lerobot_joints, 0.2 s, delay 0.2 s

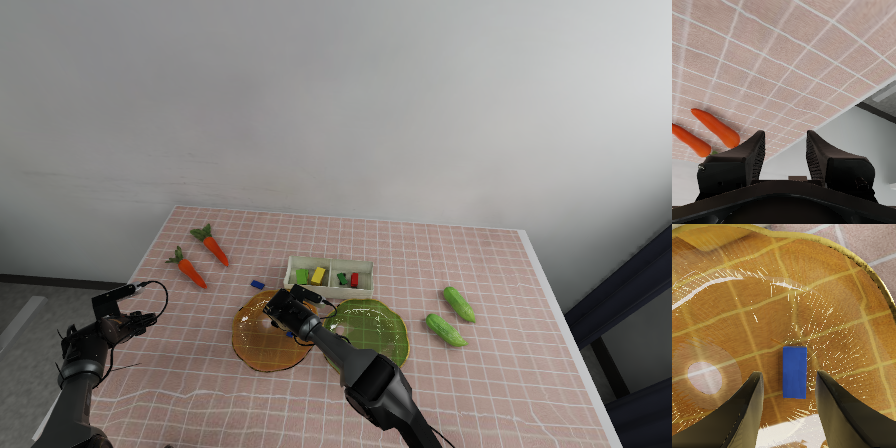R joints 52 137 -122 -13 69 75, 360 88 43, 26 2 -97, -31 -94 -11, 35. L joints 35 75 -45 -7 30 8, 281 468 142, 50 28 -82, -50 86 -1, 36. Camera -41 -44 903, 68 3 -73, 7 -100 3
{"right_j1.pos": 52.5, "right_j2.pos": 137.0, "right_j3.pos": -122.0, "right_j4.pos": -13.0, "right_j5.pos": 69.1, "right_j6.pos": 74.5, "right_grip.pos": 35, "left_j1.pos": 34.7, "left_j2.pos": 74.8, "left_j3.pos": -45.3, "left_j4.pos": -7.4, "left_j5.pos": 30.1, "left_j6.pos": 8.0, "left_grip.pos": 36}

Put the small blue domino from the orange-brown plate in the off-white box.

{"right_j1.pos": 52.6, "right_j2.pos": 137.1, "right_j3.pos": -118.4, "right_j4.pos": -13.7, "right_j5.pos": 66.1, "right_j6.pos": 75.5, "right_grip.pos": 35, "left_j1.pos": 34.7, "left_j2.pos": 74.8, "left_j3.pos": -45.3, "left_j4.pos": -7.4, "left_j5.pos": 30.1, "left_j6.pos": 8.0, "left_grip.pos": 36}
